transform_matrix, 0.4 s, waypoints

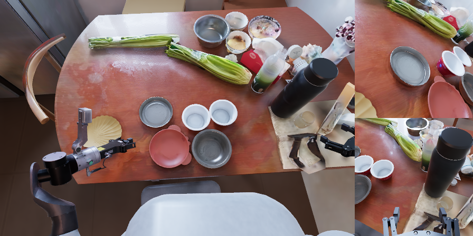R 251 -432 261, 75 30 -59, 37 -93 0, 71. L 340 183 66, 43 -68 -59, -44 -73 52, 0. Camera 117 26 822, 37 -3 -93, -9 -100 0
right matrix: 0.546 0.370 0.752 0.251 0.216 -0.929 0.300 -0.432 0.809 -0.002 -0.587 0.261; gripper: 0.071
left matrix: 0.785 -0.441 0.434 0.340 -0.034 -0.731 -0.682 0.183 0.618 0.521 -0.589 0.066; gripper: 0.000

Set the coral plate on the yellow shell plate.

left matrix: 0.639 -0.604 0.477 0.366 -0.151 -0.706 -0.692 0.106 0.755 0.370 -0.542 0.048
